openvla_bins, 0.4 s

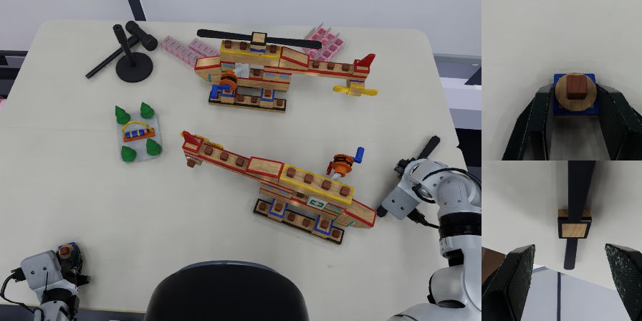R 367 33 696, 34 4 94, -74 -61 30, 55. L -352 187 672, -25 -54 80, 96 -27 12, 31. Camera 700, 0 -42 -91

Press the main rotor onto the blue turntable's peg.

128 128 128 128 128 128 174 130 123 118 128 129 129 0
